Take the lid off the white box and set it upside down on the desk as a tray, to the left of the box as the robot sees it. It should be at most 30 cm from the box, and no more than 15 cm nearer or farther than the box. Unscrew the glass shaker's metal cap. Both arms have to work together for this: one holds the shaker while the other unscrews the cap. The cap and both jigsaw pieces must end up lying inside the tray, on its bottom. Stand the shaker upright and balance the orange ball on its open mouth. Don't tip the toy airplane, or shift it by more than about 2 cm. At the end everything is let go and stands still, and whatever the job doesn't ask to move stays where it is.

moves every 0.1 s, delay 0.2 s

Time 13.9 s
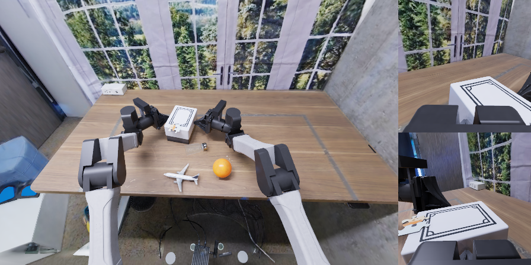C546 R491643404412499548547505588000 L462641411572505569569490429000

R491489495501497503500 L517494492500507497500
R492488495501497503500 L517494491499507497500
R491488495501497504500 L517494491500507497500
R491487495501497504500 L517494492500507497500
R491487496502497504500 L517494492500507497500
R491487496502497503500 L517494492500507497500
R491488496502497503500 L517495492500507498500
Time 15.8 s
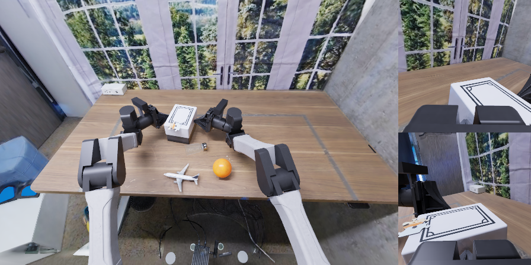C546 R491641404412495548547508588000 L462639411572502570569485429000

R491489495502497503500 L517494491500507497500
R491490495502497502500 L517495491500507498500
R491490495502497502500 L517495491500507498500
R491490495502497502500 L517495491500507498500
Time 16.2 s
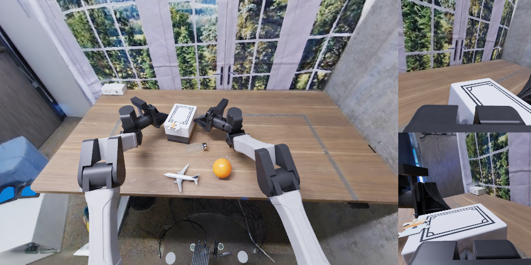C546 R491640404412494548547508588000 L462638411572501570569483430000

R491490495502497502500 L517495491500507498500
R491487494502497504500 L517491491499507495500
R491483494502497505500 L517488490498507493500
R491480493502497507500 L516484490498507491500
R490479493502497507500 L516483490498507490500
R490482493502497506500 L517485490499507492500
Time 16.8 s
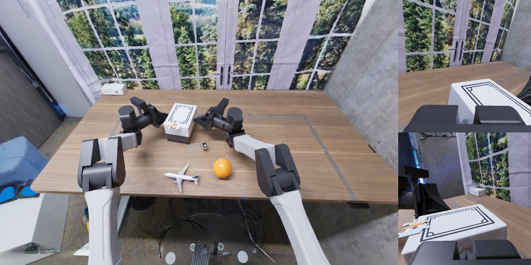C546 R491639404412492548547509588000 L462637411571500570569481430000

R491485494502497504500 L517489491500507495500
R491488494501497503500 L517493491500507497500
R491490494501497503500 L517494491500507498500
R491490494501497502500 L517495491500507498500
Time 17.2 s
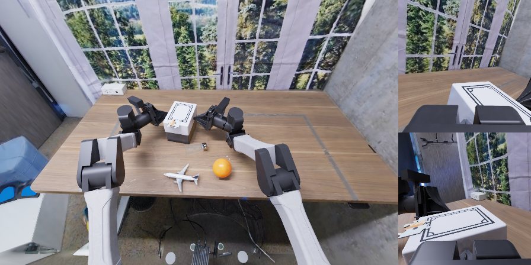C546 R491636404413489547546510588000 L461634411571497570568476430000

R490490494501497502500 L517495491500507498500
R490490494501497502500 L517495491500507498500
R491490494501497502500 L517495491500507498500
R490485493502496504500 L517489490499508495500
R490480491502496506500 L516484489498508492500
R490475490502495508500 L516479488498508489500
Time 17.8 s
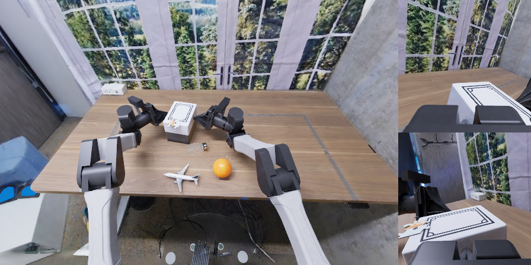C546 R491636404413488547546510588000 L461634411571496570567475431000

R490473490503495509500 L516476487499508488500
R490477490502495507500 L516480488500508491500
R490482491502496505500 L516486489500508494500
R491487492501496504500 L517491490501508497500
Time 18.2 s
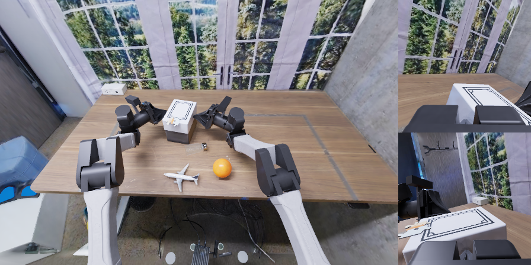C546 R490632403413483546545512589000 L461630410571492570565468431000

R491489493501496503500 L517493490501508498500
R491490493501496502500 L517494490501507499500
R491491493501497502500 L517495490501507499500
R491492494501497502500 L517495490501507499500
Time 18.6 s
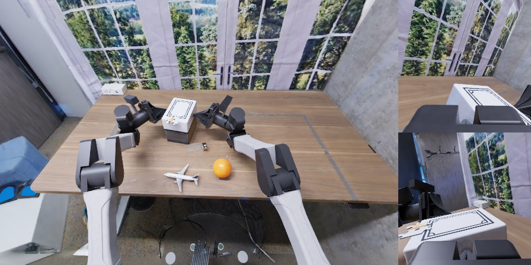C546 R490630403413481546544513589000 L461628410571490570564465431000

R491492494501497502500 L517495490501507499500
R485493490501495501500 L518496485501511500500
R480493487501494501500 L519496479501515500500
R479494486501493501500 L517495475502517501500
R477494485501493501500 L515495473502519501500
R478494485500493501500 L516496476502516501500
R476494485500493501500 L515496477502515501500
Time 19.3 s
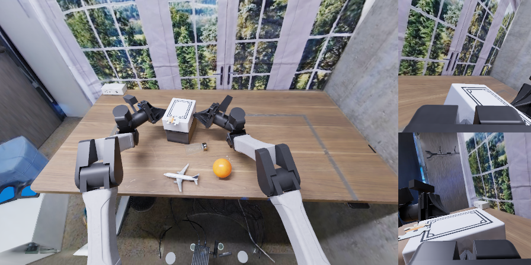C546 R490630403413480546544512589000 L460628408573490567561465429000

R475495484500493501500 L514497479502514502500
R474495483500492501500 L513497480502514502500
R473495483500492501500 L512497480502513502500
R472495482500492500500 L510496481502512501500
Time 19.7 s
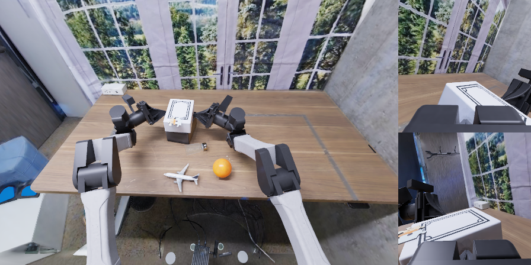C546 R490630403413480546544512589000 L460627405578490561555466424000

R471495481500491500500 L509496482502511501500
R471495481500492500500 L510496485502509501500
R472495482500492500500 L511496489502507501500
R473495482500492500500 L511497491502506501500
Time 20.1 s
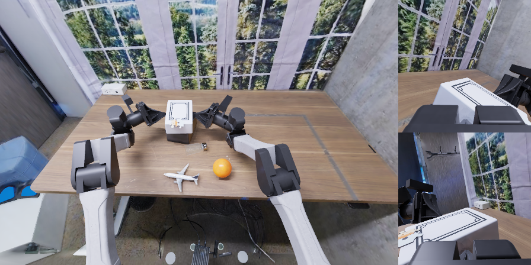C546 R490630402413480545544512589000 L460627402582490556550466420000

R473495482500492500500 L511496493502505501500
R473495482500492500500 L511496493502505500500
R473495482500491500500 L511496494502504500500
R473495481500491500500 L511496495503504500500
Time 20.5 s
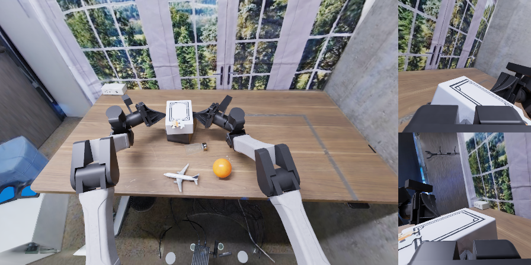C546 R490630403413480546544513589000 L460627401584491554548466419000

R472495481500491500500 L510496496503503500500
R473495481500491500500 L510496496503503500500
R473495481500491500500 L510496496503503500500
R472495481500491500500 L510497496503503500500
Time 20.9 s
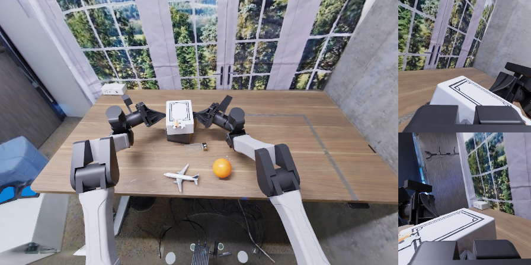C546 R490630403414480546545513589000 L460627400584491553547466419000

R472495481500491500500 L510496497503503500500
R472495480500491500500 L510497497503502500500
R472496480500491500500 L510497497503502500500
R472496480500490500500 L510497497503502500500
